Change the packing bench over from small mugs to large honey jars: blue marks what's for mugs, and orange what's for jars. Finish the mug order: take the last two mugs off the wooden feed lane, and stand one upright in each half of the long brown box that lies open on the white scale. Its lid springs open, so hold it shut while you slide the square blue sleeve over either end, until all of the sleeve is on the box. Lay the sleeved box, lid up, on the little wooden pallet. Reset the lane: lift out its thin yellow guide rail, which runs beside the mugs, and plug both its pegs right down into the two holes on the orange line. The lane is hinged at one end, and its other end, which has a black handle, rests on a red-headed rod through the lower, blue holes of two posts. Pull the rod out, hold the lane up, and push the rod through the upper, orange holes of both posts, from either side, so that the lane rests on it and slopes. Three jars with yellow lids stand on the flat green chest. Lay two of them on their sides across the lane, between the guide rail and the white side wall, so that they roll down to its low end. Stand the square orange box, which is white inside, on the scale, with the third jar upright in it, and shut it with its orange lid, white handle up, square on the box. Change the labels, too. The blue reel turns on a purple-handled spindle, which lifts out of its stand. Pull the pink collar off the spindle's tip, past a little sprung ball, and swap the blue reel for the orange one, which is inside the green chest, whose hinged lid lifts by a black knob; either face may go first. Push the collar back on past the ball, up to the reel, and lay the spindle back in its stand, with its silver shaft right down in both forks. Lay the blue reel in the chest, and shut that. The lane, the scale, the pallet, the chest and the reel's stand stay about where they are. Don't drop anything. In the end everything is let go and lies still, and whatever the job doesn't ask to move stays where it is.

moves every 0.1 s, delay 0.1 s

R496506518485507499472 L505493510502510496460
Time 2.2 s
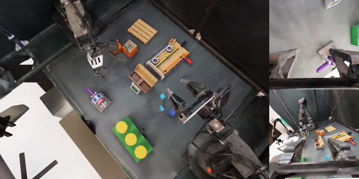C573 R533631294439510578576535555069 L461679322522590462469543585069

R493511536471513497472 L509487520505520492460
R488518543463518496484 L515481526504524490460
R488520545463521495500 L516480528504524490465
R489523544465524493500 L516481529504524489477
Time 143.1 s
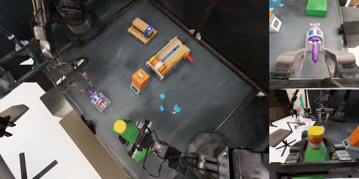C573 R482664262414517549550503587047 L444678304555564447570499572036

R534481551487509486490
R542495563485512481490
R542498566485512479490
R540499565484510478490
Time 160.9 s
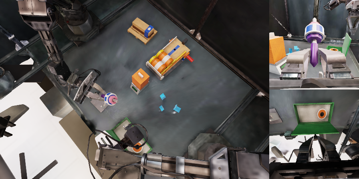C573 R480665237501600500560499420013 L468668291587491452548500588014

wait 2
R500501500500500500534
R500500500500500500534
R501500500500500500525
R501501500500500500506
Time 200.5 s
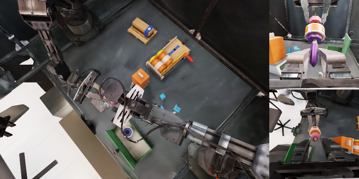C573 R478653285442574535554502584030 L468668291587491452549500587014

R496505504
R497505504
R497505505
R497506504
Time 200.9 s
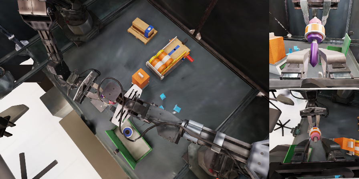C573 R477655286442574535553502585030 L468668291587491452549500587014

R497504504
R500503503
R501501503
R501500503
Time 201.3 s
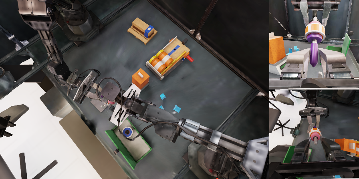C573 R475657287442574535553502585030 L468668291587491452549500587014

R501500503
R501500503
R500500502
hold
R500500502
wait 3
R501501501501500500515
R500500501500500500515
R501500500500500500512
L498499499
R502500501
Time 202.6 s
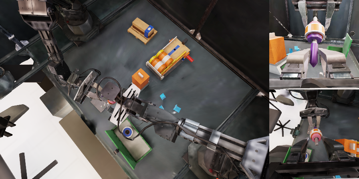C573 R475657287442573535554502584044 L468668291587491452548500588014

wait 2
R511489494
R521475489
R525469483499502500500
R525469480498505500500
R516484471490520499500
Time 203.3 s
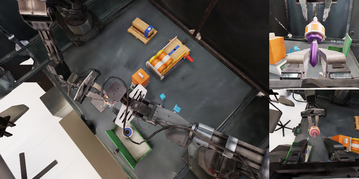C573 R482648284442573536556503583044 L468667291587491452548500588014

R505497461483533498500
R497503456481539496500 L490502505506503509490
R495504457481541496500 L481505510513506518490
R495506460481542496500 L473506511516509523490
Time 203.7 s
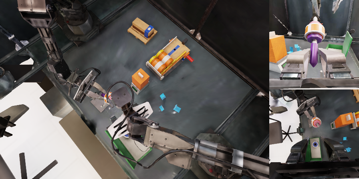C573 R484647271460583540586519548044 L467668292587498451549498587014

R495507460481542496500 L469507512517510525490
R496508459480542496500 L469508513517509526490
R496508457479543496500 L469508514517508526490
R496509456478543497500 L468510514517509527490
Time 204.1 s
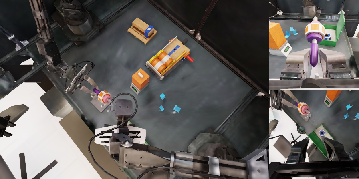C573 R483650258483593532597521489044 L458670297577534446559496581014

R495509455478543497500 L466511513517509527490
R496510455478543497500 L475516509512507521490
R496511454478543497500 L484522505507504515490
R498513467485528497500 L493520501503501508490
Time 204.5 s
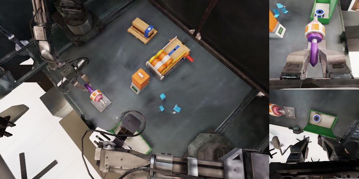C573 R481653243497599510574509433044 L448674302558563449568498574014

R498513480492513498500 L498518500502500503490
R500510490497504499500 L499513500
R501506494 L500510500
R503504495 L500507499
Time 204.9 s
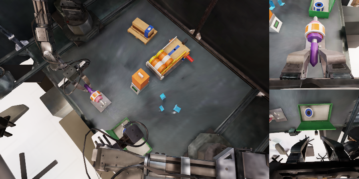C573 R479656238498600500560501420044 L447678302555566449568500574014

R504504496 L499507498
R505504495 L500506498
R504504496 L500507499
R502501496 L500503499
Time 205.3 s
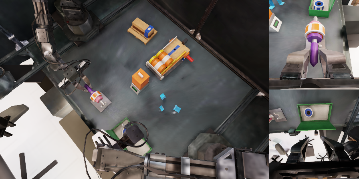C573 R479657237499600500560501420044 L447679302555567450568499573014

R502502498 L500502498
R502502499
hold
L501498499
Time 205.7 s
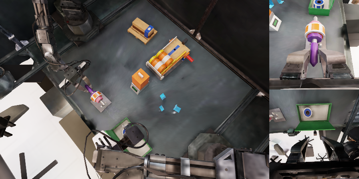C573 R480657237499600500560500420044 L447680302555567450568499573014

L499498499
L499498498
L499498499
hold
hold
L499498499
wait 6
L500500499
L500501499
L500502500
L499504500501501499490
L499505501
L500506501
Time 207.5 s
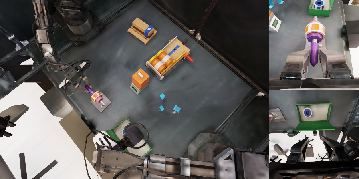C573 R480657236500600500560500420044 L447679302555567450568499574014

L499508500
L499510501
L498511501
L498513501
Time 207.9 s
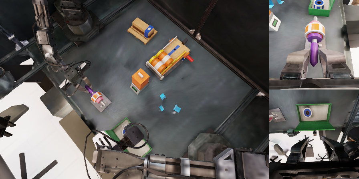C573 R480657236500600500560500420044 L447681302556566450568499574014

L499514502
L499515502
L499515503
L499515504
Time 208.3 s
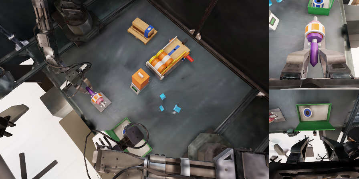C573 R480657236500600500560500420044 L447683301555566449568500574014

L499515504
L500515504
L499514504
L500500500500500500490
